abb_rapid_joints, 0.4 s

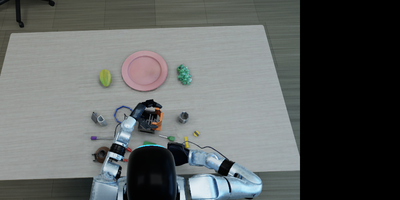R joints -14 -71 39 -34 -77 -21 -13, 139 -90 92, -6 -1 -100, -14 99 -1, 88, tips -53 32 118, -58 134 126, -62 41 42. L joints -37 7 -12 13 8 19 -15, 305 -33 131, -23 -94 -26, 97 -23 -1, 79, tips 12 40 134, 14 131 131, 45 43 58. Camera -10 0 1082, 38 0 -92, -4 -100 -1
T_ROB_R: MoveAbsJ [-13.7,-71.5,38.7,-33.9,-76.6,-20.7,-12.8], vmax, fine, tool0;
T_ROB_R: g_MoveTo 88.2;
T_ROB_R: Set_thumb [-53.2,31.9,118.0];
T_ROB_R: Set_index [-58.1,134.2,125.8];
T_ROB_R: Set_middle [-62.2,40.8,41.8];
T_ROB_L: MoveAbsJ [-36.9,6.9,-12.0,13.4,7.6,18.7,-14.9], vmax, fine, tool0;
T_ROB_L: g_MoveTo 79.0;
T_ROB_L: Set_thumb [11.5,39.8,133.7];
T_ROB_L: Set_index [14.1,130.6,131.1];
T_ROB_L: Set_middle [45.4,42.9,58.2];

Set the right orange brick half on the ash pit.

T_ROB_R: g_MoveTo 94.3;
T_ROB_R: Set_thumb [-53.3,32.7,118.1];
T_ROB_R: Set_index [-58.0,133.3,125.9];
T_ROB_L: MoveAbsJ [-37.0,6.9,-11.9,15.6,7.6,16.5,-14.8], vmax, fine, tool0;
T_ROB_L: g_MoveTo 35.7;
T_ROB_L: Set_thumb [11.5,40.0,133.7];
T_ROB_L: Set_index [14.1,130.7,131.0];
